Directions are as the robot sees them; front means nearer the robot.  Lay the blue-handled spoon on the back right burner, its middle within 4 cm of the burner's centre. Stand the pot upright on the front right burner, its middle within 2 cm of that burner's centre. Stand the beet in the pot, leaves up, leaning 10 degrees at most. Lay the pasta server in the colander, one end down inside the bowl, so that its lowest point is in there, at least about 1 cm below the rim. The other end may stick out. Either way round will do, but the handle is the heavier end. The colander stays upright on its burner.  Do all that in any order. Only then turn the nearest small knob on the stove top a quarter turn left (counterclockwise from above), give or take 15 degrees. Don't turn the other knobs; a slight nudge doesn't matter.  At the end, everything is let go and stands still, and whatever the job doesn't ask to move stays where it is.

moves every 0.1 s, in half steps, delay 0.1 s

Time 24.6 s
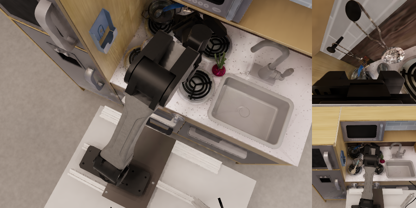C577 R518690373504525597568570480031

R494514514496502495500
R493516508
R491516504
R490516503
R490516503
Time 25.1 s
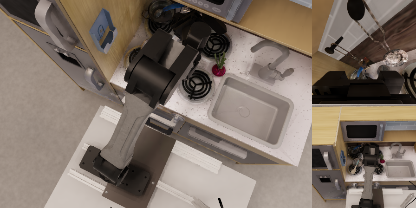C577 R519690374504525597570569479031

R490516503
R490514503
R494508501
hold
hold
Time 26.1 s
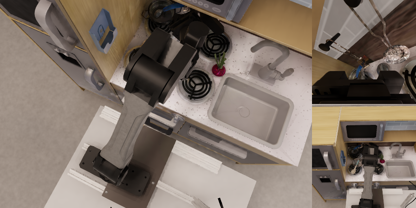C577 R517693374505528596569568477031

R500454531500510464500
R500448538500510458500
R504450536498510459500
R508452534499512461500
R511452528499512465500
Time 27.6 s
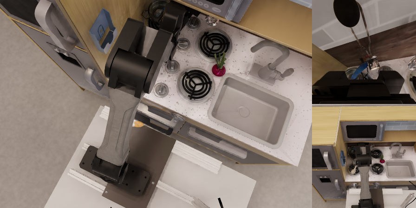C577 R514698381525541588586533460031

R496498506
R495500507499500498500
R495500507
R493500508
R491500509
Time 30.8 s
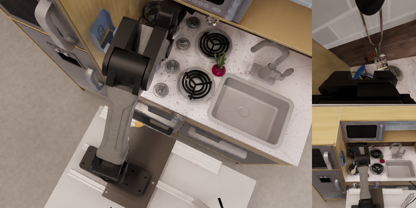C577 R509699384522540589586535462018

R533508471498504501508
R533510471496504502508
R530512470496504502505
R523512473496500500500
R518512473495496498500
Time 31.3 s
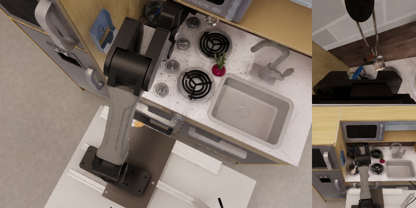C577 R511698383522540589586535463027

R516512474496494495500
R518512473496494495500
R518512473496494495500
R518512473496492497500
R516512472496492497500
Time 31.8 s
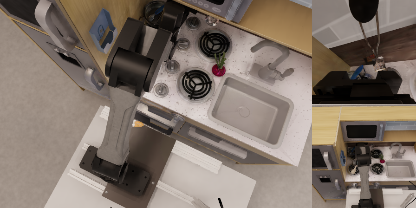C577 R511698383517539590589533469027

R515510475496492497500
R509512478495496498500
R502512481
R502510481
R507512481
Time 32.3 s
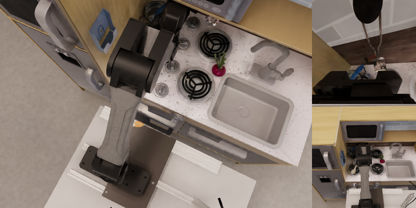C577 R511698383515539591591532472027

R510510480
R510510480
R510510480
R510510480
R505510482
R504506485
R505506487
R506506488
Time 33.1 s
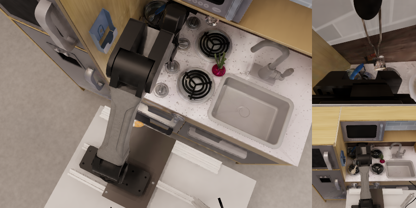C577 R511699381515540591591531472026

R505506493
R505506496
R505506496
R503506496
R503506496
R503504496
R503504496
R503504496
R501504497
R501504497
R501504497
R501504497
R499504498
R501504497
R499504498
hold
R495504503
R488504503499502498500
R483504506
R479504508
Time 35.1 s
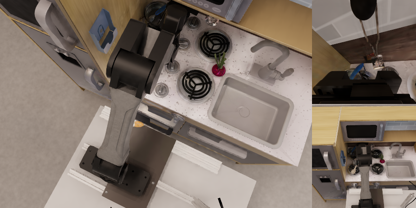C577 R511699381515540590590531471026

R481514516498500501500
R483522519
R483526524497500504500
R483526524
R484524526
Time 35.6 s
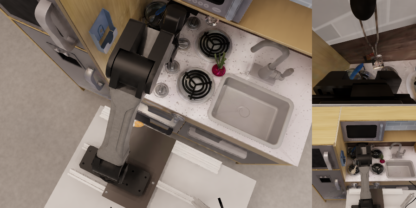C577 R511699381516541590590531470026

R484524526
R486512522500496500500
R490500516
R490502516
R488502517
R486502518
R485502519
R485502519
R485502519
R485502519
R485502519
R485500519504494498500
R485496519504494498500
R483496519504496498500
R483496519504496498500
R485496519
R486496518
R488496517
R488496517
R486496518
R488496517
R490496516
R490496516
R488492517504496498500
R488488517505496497500
R482488518505496497500
R477488516505494497500
R477488516505494497500
R477490516505494497500
R482492513505496497500
R487494511504496498500
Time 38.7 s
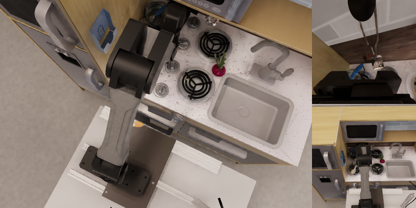C577 R511699381516541590590531469026

R491494509
R489494510
R489494510
R487494511
R487494511
R489494510
R491494509
R491494509
R491494509
R493496508
R496496506
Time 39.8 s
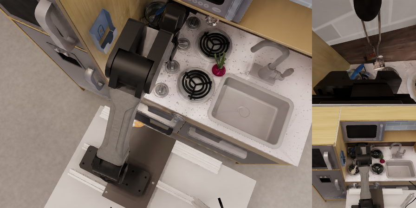C577 R510698382516541590590531470026

hold
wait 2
R501498502501500502495
R501498502501500502495
R501498502501500502491
R501500502500502500491
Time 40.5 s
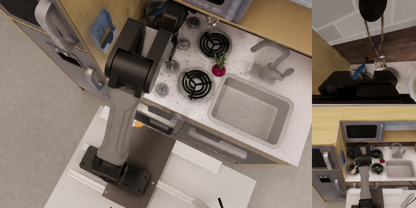C577 R510698382515540590591531471014

R501500502500502500495
R503500501500502500495
R503500501500502500495
R503500501500502500495
R501500502500502500495
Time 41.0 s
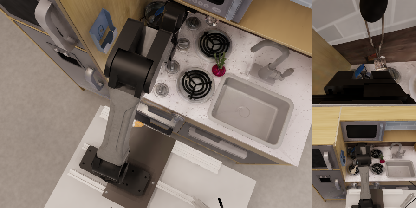C577 R510698382515540590591531471009

R501500502500502500495
R501500502500502500505
hold
hold
hold
R500518491496498502490
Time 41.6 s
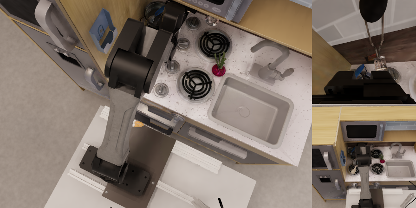C577 R510698382516540590590531471009

R499536480493498503491
R500534478498496501491
R503532474503492501491
R502528468504490500491
R501522460504490498491
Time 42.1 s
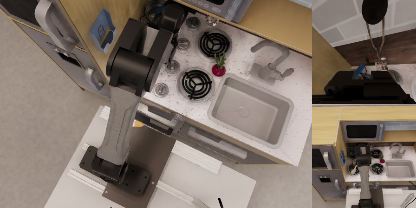C577 R510697383514533593592531475009

R506494457509492496491
R509466460514494491491
R499462456512500492491
R487458455511506495491
R484444452510512497491
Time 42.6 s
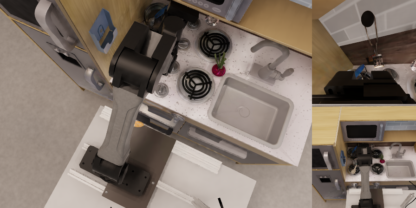C577 R509696376515525596592531478009

R490430452509518500491
R492418455504522505491
R497408461503524510491
R504414458498526514491
R509426454497528517491
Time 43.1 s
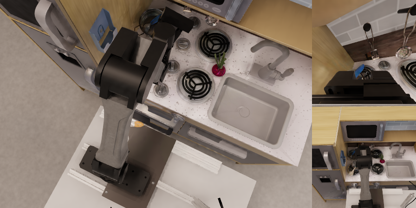C577 R507690367524531592588534466009

R521448439497532517491
R533466426496534515491
R537476424495534513491
R540478418495530507491
R547474413494526501491
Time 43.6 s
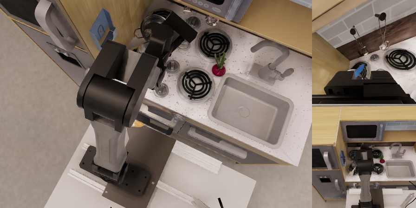C577 R509689355536543583576538447009

R545474414494522496491
R548470415499516494491
R547468413502510490491
R537470429505506491491
R538470435505504491491
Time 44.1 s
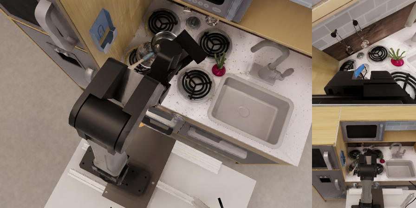C577 R518688338547547575568534435009

R536472436506502490491
R540474432506504490491
R539488430503504492491
R538498431502502495491
R539506428502502495491
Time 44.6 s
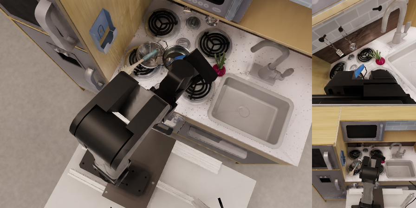C577 R527689325554545571564533431009

R524504448
R523516451498500496491
R524524453498498496491
R528526448498502496491
R518522456
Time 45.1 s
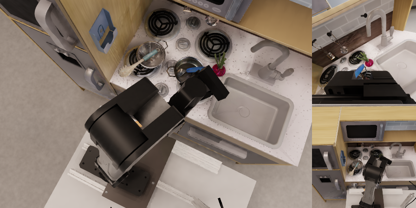C577 R537692315560543568560532427009

R514518473499498498491
R515512484503498496491
R515510490
R517504494504498494491
R519494498504498494491
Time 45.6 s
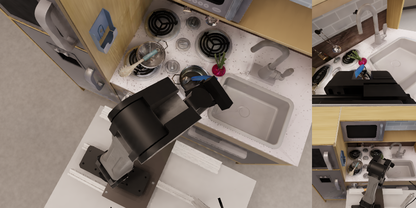C577 R539697313560543567559532426009

R515494499504498494491
R513494500504498494491
R509500500504496494491
R508500498502496495491
R508498498
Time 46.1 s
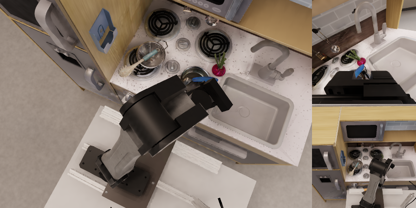C577 R540698313561541568560532427009

R506498495
R505498493
R504498494
R504498494
R504498494
R504498494
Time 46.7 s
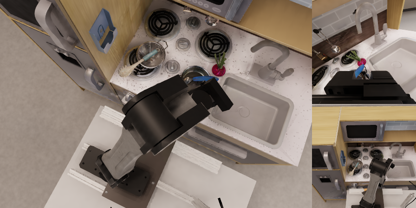C577 R541698313561540569561532427009

R504498494
hold
hold
hold
hold
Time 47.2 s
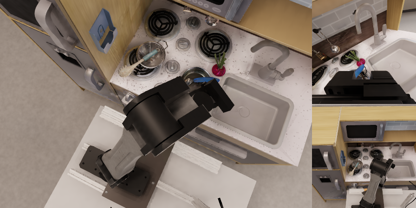C577 R541698312561540569561531427009

R498498501501500502520
R498498501502500499520
R498498501502500499519
hold
hold
hold
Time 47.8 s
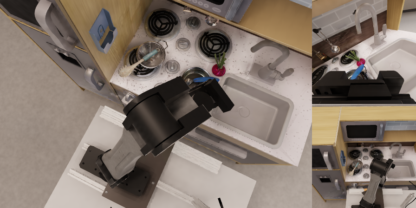C577 R542698312561540569561531428030

hold
R497502499
R497504499
R497504499
R495504498
R495504498
R496504497
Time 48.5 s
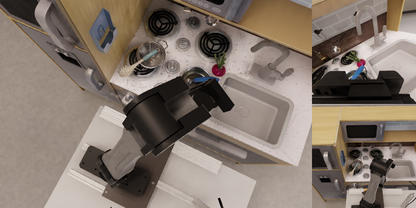C577 R542698312561539569562531428030

hold
hold
R488506493498500505500
R480508485496500506500
R481496485496500506500
R490478485
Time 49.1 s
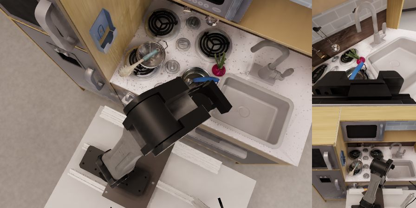C577 R540699311560542568561531427030

R498466477498506501500
R508456471497512495500
R510450484499518489500
R509448496498522487500
R510460497497526488500
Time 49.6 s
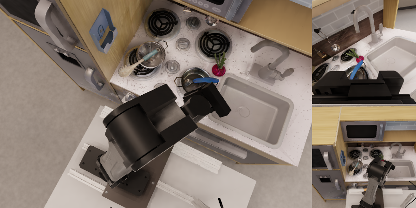C577 R538694307564544563556529422030

R512464501497526488500
R514470498496532487500
R513472496495534485500
R521468507495538480500
R531464514496542478500
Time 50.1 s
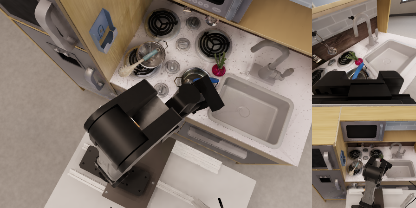C577 R537693309573543552548522415030

R536464514499536480500
R532466516499538480500
R520476513495542480500
R508480516492544479500
R510478511492546479500
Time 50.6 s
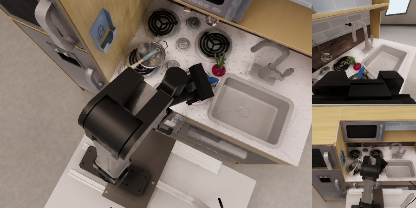C577 R538690313586537536533513407030

R514476502496540482500
R513474500498540481500
R511476504495540480500
R508478507498532483500
R515474508501532484500
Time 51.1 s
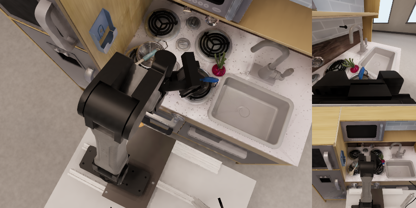C577 R537690314594530516515505401030

R520472506501532484500
R519474511502524486500
R511476510504516489500
R507482505504510494500
R504484509502506495500
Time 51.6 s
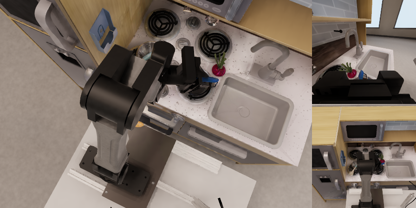C577 R540688313597525504503502400030

R504484513505504496500
R504486513503504496500
R502488513
R502492508
R502496504
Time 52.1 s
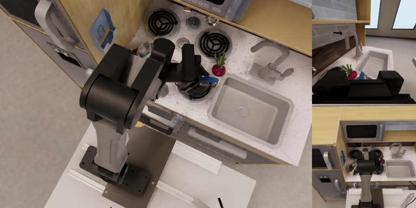C577 R540686315597524502501503400030

hold
hold
hold
R504508505500506496500
R508514507499512494500
R511518508498516492500
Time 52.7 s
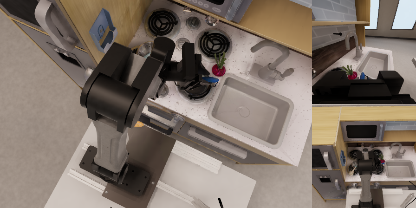C577 R541687316598522500499503400030

R508510503501512493500
R506510499499512494500
R505512496497512495500
R506514499497512495500
R505516496495512494500
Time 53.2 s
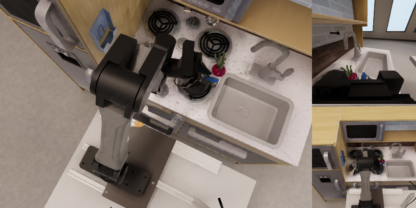C577 R542690317598518492491502400030

R504514494494510496500
R502510495495506498500
R501502497
hold
R498504496
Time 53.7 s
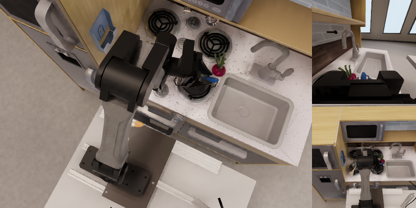C577 R543691317598516487487500401030

R498504496
R499504498
R499504498
R499504498
hold
hold
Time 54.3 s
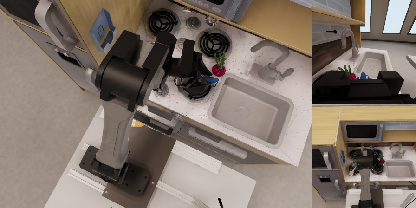C577 R543692316598516487487500401030

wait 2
R500500500500500500493
R500500500500500500493
R500500500500500500487
R500500500500500500488
R500500500500500500490
R500500500500500500491
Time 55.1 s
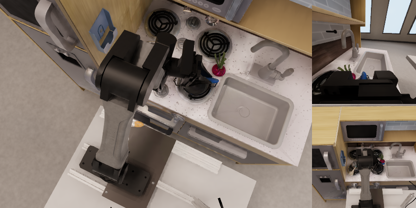C577 R543692316598516487487500401016

R500500500500500500494
R500500500500500500494
hold
hold
hold
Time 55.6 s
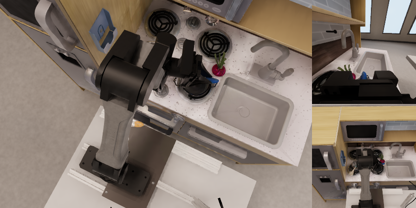C577 R543692316598516487487500401016

hold
R507490501504500500490
R513480505509500500490
R516466506511498499490
R514452511513496500490
R514440515514496502490
R515430517518496500490
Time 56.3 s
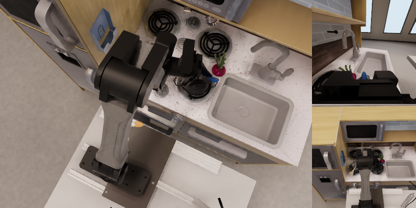C577 R543690317598518489489499401016

R508428530521494498490
R497430539521492498490
R487436537522496496490
R480440536528502493490
R469470542525502492490
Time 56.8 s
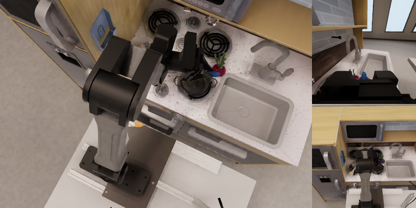C577 R541683320598520492491503400016

R465494542523504493490
R469508551523504493490
R473524555526506494490
R498530552525508501490
R520530550528508507490
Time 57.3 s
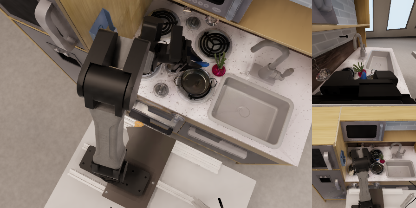C577 R534688330598519493491510401016

R536528547527512509490
R541532543522512509490
R543530530516516506490
R542526522510520502490
R538516524505520502490
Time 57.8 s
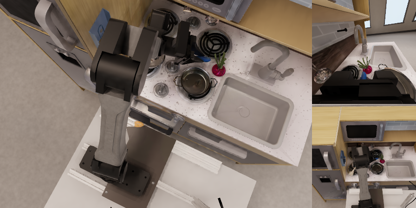C577 R539696337596525485482511402016

R541506529505518502490
R556496537505512497490
R567494541504506494490
R553496523496504495490
R546504513488496497490
